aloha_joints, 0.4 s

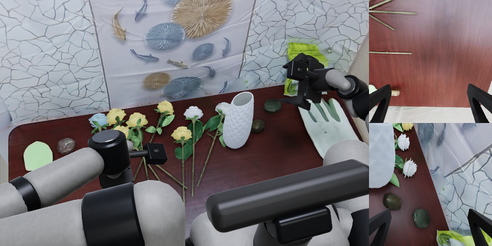R joints 14 44 20 -113 -4 -1 -63, 485 -301 184, 56 55 -61, 83 -39 41, 89. L joints -55 74 -75 -141 -7 58 -59, 302 181 224, -1 1 -100, -100 2 1, 89. Camera -166 165 1138, 53 -15 -83, -28 -96 0
[-0.956, 1.287, -1.317, -2.466, -0.128, 1.004, -1.023, 0.99, 0.248, 0.763, 0.341, -1.972, -0.068, -0.013, -1.101, 0.99]

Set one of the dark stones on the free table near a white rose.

[-0.959, 1.278, -1.316, -2.466, -0.127, 1.012, -1.027, 0.99, 0.177, 0.494, 0.249, -1.788, -0.106, 0.390, -0.906, 0.99]
